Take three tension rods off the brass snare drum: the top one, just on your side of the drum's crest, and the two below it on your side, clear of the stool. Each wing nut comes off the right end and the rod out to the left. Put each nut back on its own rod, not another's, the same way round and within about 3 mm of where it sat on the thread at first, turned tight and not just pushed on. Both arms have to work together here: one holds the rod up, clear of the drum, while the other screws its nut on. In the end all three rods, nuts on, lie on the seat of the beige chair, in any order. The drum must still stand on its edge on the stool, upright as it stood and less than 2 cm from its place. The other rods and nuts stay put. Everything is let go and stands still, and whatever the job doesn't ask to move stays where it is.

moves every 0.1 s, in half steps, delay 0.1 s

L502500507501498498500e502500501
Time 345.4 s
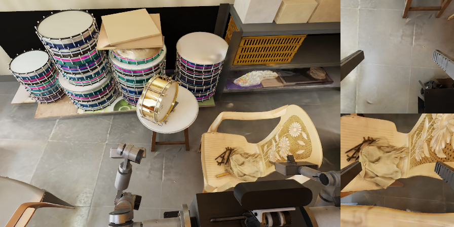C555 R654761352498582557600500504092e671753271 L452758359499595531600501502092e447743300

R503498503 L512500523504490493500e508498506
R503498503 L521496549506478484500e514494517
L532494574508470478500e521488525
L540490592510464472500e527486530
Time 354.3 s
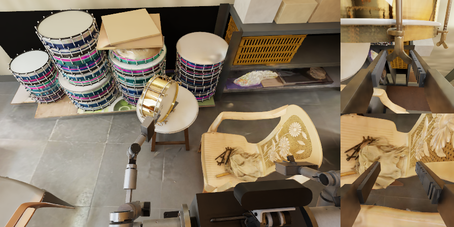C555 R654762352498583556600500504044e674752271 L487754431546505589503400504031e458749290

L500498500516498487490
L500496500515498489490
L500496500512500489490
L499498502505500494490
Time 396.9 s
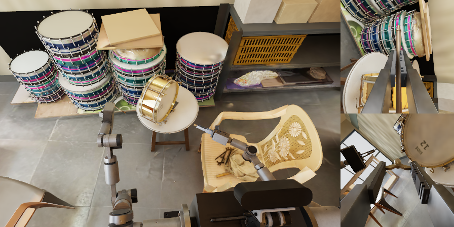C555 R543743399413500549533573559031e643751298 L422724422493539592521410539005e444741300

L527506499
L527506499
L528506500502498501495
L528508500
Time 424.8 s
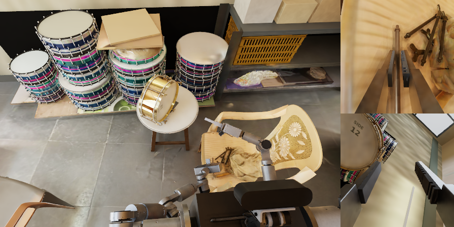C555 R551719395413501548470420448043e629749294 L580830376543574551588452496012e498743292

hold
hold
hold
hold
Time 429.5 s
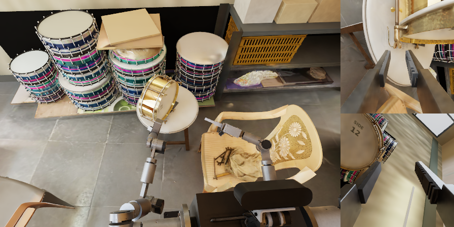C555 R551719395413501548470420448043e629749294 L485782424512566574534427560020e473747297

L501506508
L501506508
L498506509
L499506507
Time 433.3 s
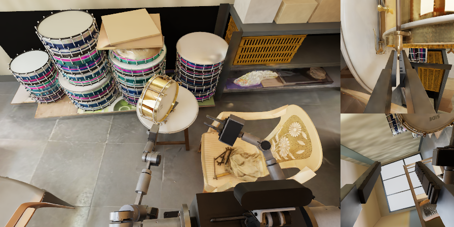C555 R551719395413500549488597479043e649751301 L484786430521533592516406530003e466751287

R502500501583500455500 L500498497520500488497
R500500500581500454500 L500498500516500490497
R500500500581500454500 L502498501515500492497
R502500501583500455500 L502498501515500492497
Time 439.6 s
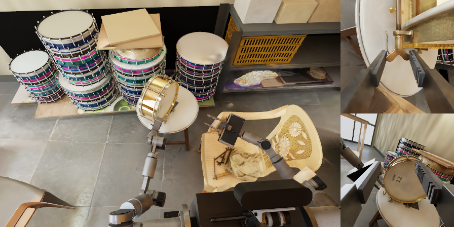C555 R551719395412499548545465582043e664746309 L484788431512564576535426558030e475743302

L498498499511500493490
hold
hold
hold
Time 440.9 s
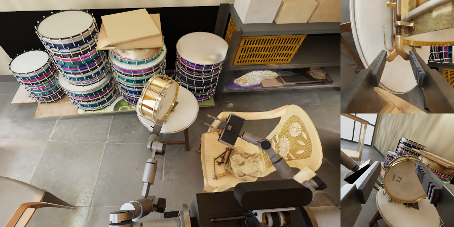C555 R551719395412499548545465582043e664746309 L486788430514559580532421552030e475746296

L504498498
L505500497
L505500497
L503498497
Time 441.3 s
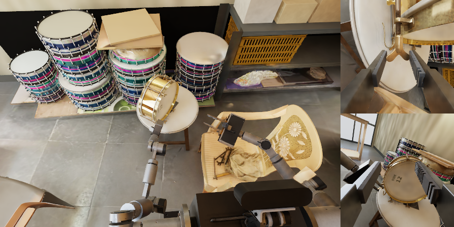C555 R551719395412499548545465582043e664746309 L487788429514559580532421552030e476747296

L503498497
L504500498
L504500498
L505498497
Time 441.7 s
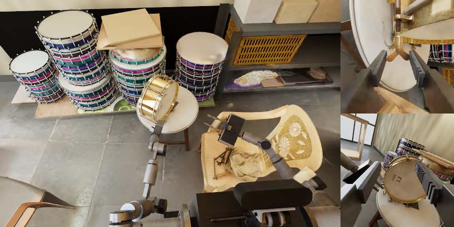C555 R551719395412499548545465582043e664746309 L488788429514559580532421552030e477747295

L505498497
hold
hold
hold
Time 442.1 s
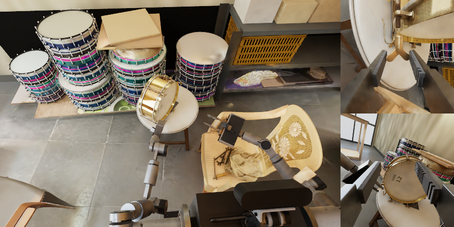C555 R551719395412499548545465582043e663746308 L489788428514559580532421552030e477747295

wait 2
R498528506471500515500e480512483
R492596509409500549500e431536442
R484650494366500572500e395548404
R481630476389498563500e411534414
R489556482451500530500e458512459
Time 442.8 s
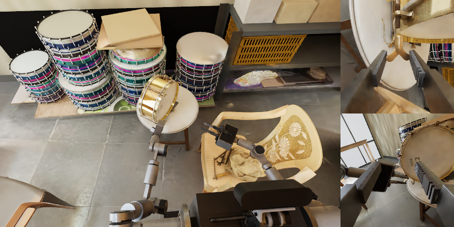C555 R549744394412501548542548577043e651752297 L489788428514558580532421552030e477747295

R497508497490500505500
hold
hold
hold
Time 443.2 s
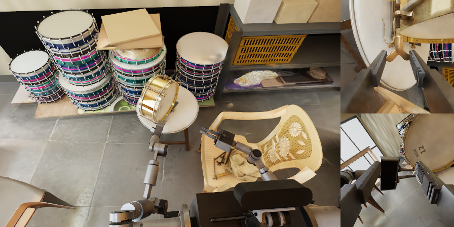C555 R548744394412500548541553574043e647753293 L489788428514558580532421552030e477747295

hold
L511498496e503502497
L544494485500504503490e512504489
L584484469498508506490e524506481
L616470456500508506490e535506474
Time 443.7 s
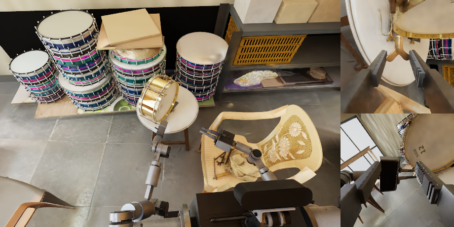C555 R548744394412500548541553574043e647753293 L495787426515559579534421552030e479747293

L633450448505506504490e544506467
L640428437507502501490e549504463
L633404432511498496490e551502462
L619390433515496492490e551498462
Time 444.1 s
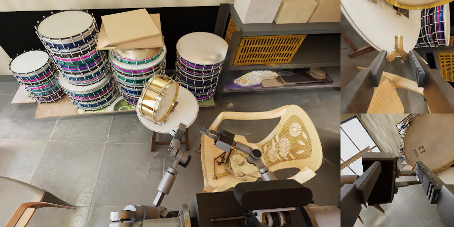C555 R548744394412500548541553574043e647753293 L527771412516555582535419547030e489748285

L597386435516492487490e548496462
L572392443514490486490e541494470
L547412456512490486490e531494476
L525446474508494491490e517496486
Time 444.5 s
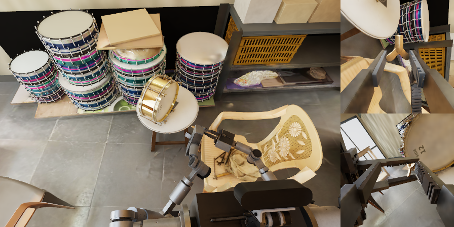C555 R548744394412500548541553574043e647753293 L543750402516545588525412540030e497748280

L509480489e506500492
hold
hold
hold
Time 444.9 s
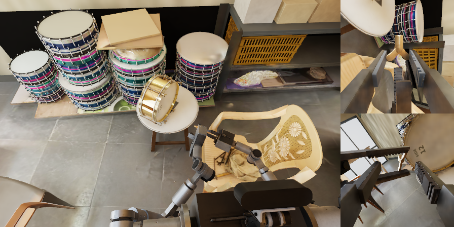C555 R548744394412500548541553574043e647753293 L545746399516542589522410539030e499747278

hold
R499500502500500503478
R497502503500500503478
R496500502502502501487
R496500502
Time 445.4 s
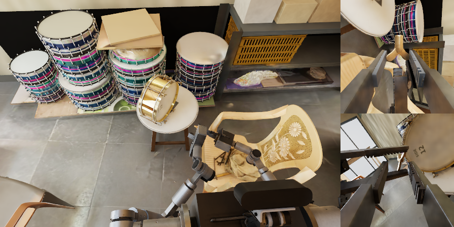C555 R548744394412499548541553575024e647753293 L545746399516542589522410539030e499747278

R497500503
R497502503
R496502505
R496500505500500503500
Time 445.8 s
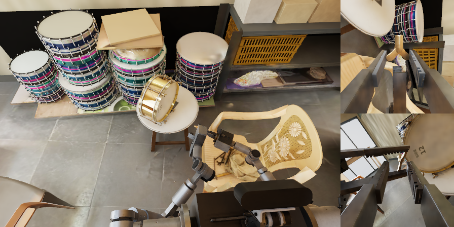C555 R547745394413499549541552575022e646753293 L545746399516542589522410539030e499747278

R496500505
R496502505
R497500503
R497500503
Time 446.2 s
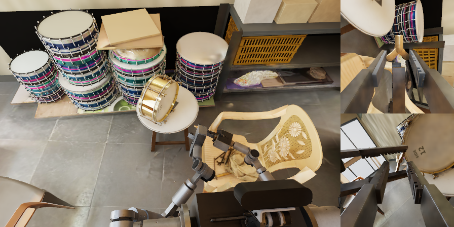C555 R547745395413498549541553574022e644753293 L545746399516542589522410539030e499747278

R496502505502502501500
R496502505
R497500503
R497500503
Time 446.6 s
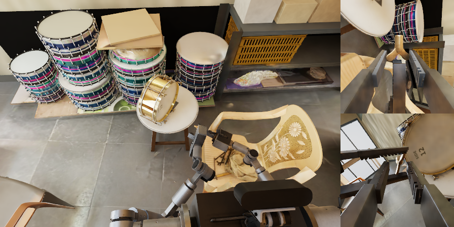C555 R546745396413498549541553575022e643753294 L545746399516542589522410539030e499747278

R497500503
R496500502
R495500503
R495500503
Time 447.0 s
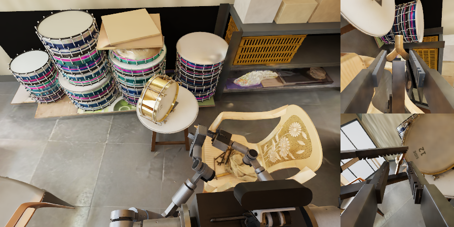C555 R545745396413498549541553575022e642753294 L545746399516542589522410539030e499747278

R496500502
R497500503
R496500505
R495500503
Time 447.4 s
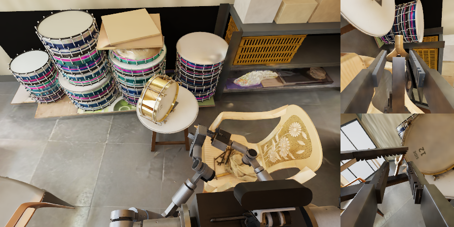C555 R544745397413498549541553574022e642752294 L545746399516542589522410539030e499747278

R496500502
R496500502
R496500502
R496500505
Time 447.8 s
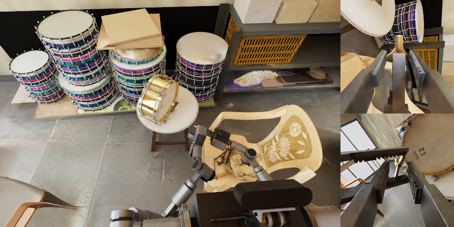C555 R543745397413498549541553574022e641752295 L545746399516542589522410539030e499747278

R496500505
R496498502
R496498502
R495500503
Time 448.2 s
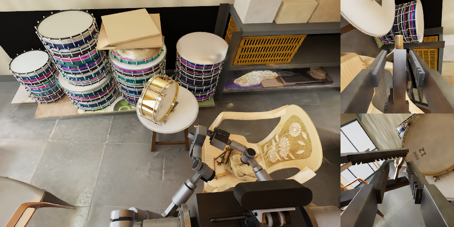C555 R543745398413497549541553574022e640752296 L545746399516542589522411539030e499747278

R495500503
R496500502
R497500503
hold
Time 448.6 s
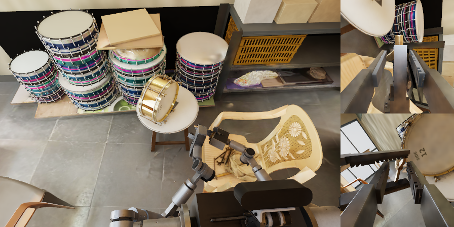C555 R542745398413497549541553574022e640752296 L545746399516542589522411539030e499747278

hold
hold
hold
R498500499502500501478
R500500500500500503478
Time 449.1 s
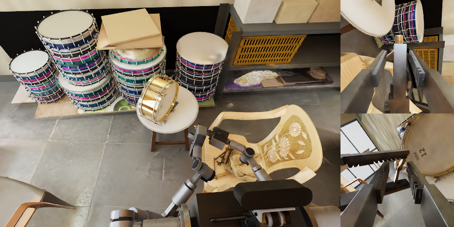C555 R542745399413497550541552575017e639752296 L545746399516542589522410539030e499747278

R500502503499500502488
R498500499500500500492
R500500500500500500492
R500500500500500500492
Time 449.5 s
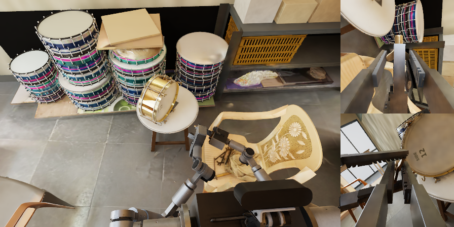C555 R542745399413497550541553575009e639751296 L545746399516542589522410539030e499747278

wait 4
L500500500500500500514
L500500500500500500512
L500500500500500500509
hold
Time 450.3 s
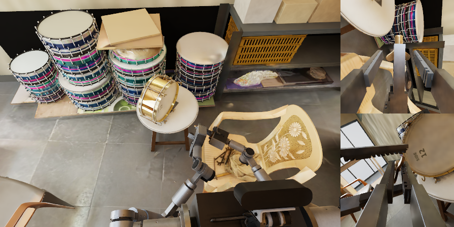C555 R542745399413497550541553575009e639751296 L545746399516542589522410539041e499747277

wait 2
L494484476
L486468454
L491470461500500500478
L495478475500500500478
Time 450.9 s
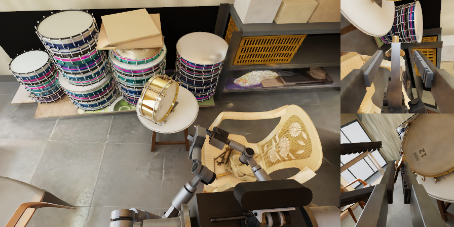C555 R542745399413497550541553575008e639751296 L543741394516542589521410539037e500748275

L498488487500500500487
L500496497
hold
hold
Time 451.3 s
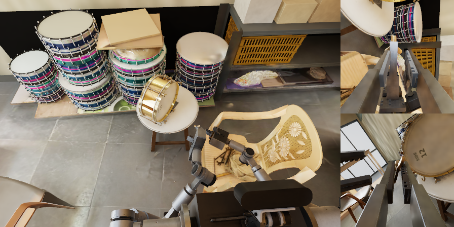C555 R542745399413497550541553575008e639751296 L542739392516542589521410539020e500748274

hold
L496510502499502502500
L490522505496504502500
L488526508495502503500
L488524508496502502500
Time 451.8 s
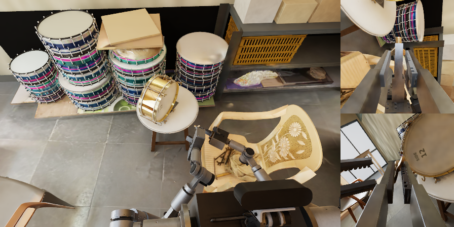C555 R542745399413497550541553575008e639751296 L541742392516544588523411540020e499748274

L488524508496504502500
L488526508495504503500
L489524509
L488522508496502502500
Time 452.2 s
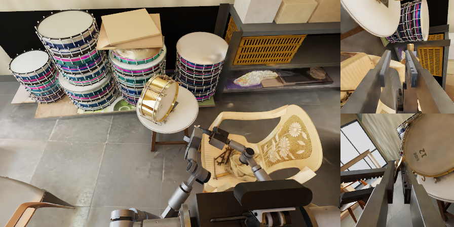C555 R542745399413497550541553575008e639751296 L539747394518547586525413542020e496749276

L485522508496504502500
L482522509496504502500
L481524510
L481524510496502502500
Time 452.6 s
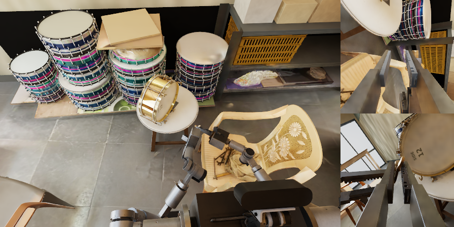C555 R542746399414498550542553574008e639752296 L536751396520549585528414543020e493750277

L482522509496502502500
L486518507496502502500
L485518508
L482516511497504500500
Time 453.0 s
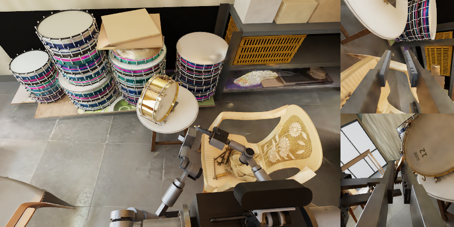C555 R541745399413497549541553575008e639752296 L532757398520552583529416546020e489751279

L478516510
L478516510497502500500
L481516510
L480516512497502500500
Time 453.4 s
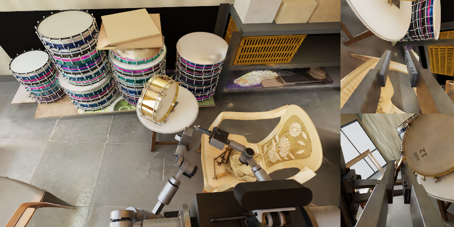C555 R541745399413497549541553575008e639752296 L528760400521554581530417547020e485752280

L482514509
L481510510497502500500
L478510510
L475510511500502500500
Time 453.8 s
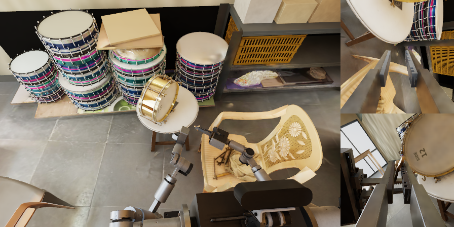C555 R541745399413497549541553575008e639752296 L524763402522556580531418548020e481752282

L475512511498502499500
L476510513497502500500
L476508513
L478506510500502500500
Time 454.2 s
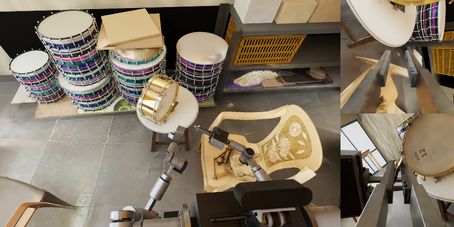C555 R541745399413497549541553575008e639752296 L519765404523557579532419549020e477752284

L478506510
L477502512500502497500
L474502512
L474502512
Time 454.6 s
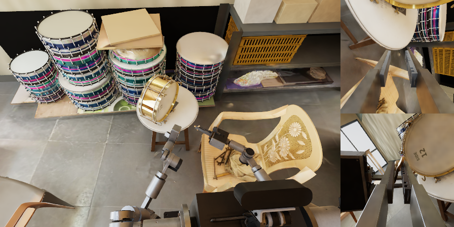C555 R542745399413497549541553575008e639752296 L514766406525557578532419549020e472752285

L474500512
L474502512501502498500
L478502510
L478498510
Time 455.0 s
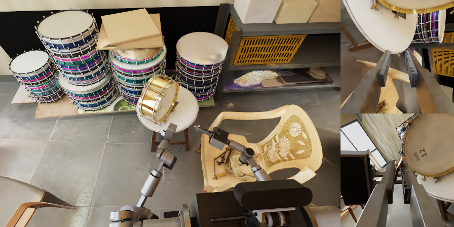C555 R542745399413497549541553575008e639752296 L509766409526556579531418548020e467752287

L475494511500500497500
L474494512
L474494512501500498500
L474494512
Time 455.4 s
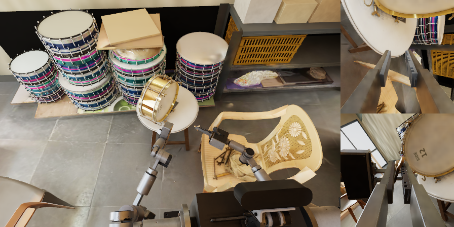C555 R542745399413497549541553575008e639752296 L504766411527556578530418548020e463751288

L474494512503500497500
L477494512
L478494510
L478490510504500498500
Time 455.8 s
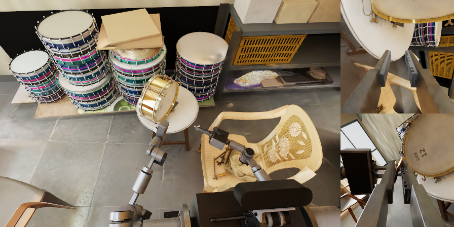C555 R542745399413497550541553575008e639752296 L498764414528554579529416547020e458750289

L475488511
L475490511503500497500
L475490511
L475488511504500498500
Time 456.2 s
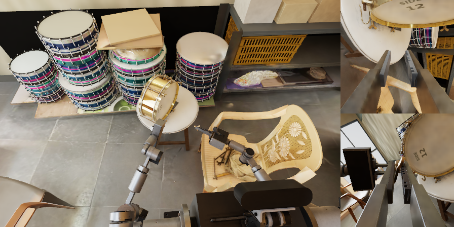C555 R542745399413497550541553575008e639752296 L494762416529552580527415545020e454750290

L478490510
L456474518505500497500
L433456527511498493500
L423446529514498493500
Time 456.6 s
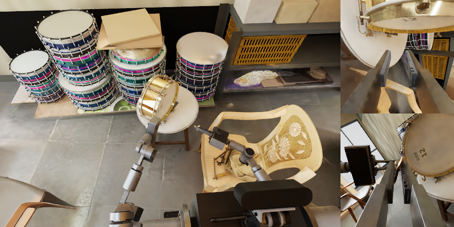C555 R542745399413497550541553575008e639752296 L486758419530548582525413542020e448748291

L428444526514498493500
L457466516508498496500
L489490504
hold
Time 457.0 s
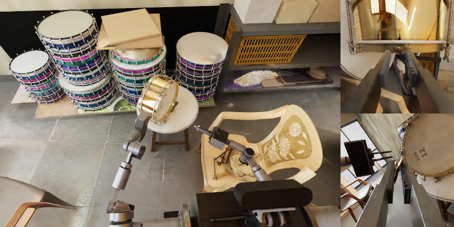C555 R542745399413497550541553575008e639752296 L474749423530541586522409535020e439745292

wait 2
L505506510
L509512521
L511512525
L511508525
